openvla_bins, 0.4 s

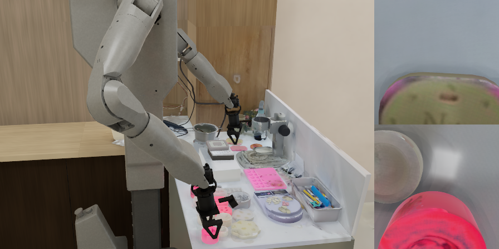R 84 364 1548, 18 92 35, 15 33 -93, 89. L 266 80 2404, 15 94 30, -26 33 -91, 88. Base. Camera 918, 0 -94 -34

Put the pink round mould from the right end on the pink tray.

130 131 131 130 128 128 235 128 128 128 128 128 128 254 128 128 128
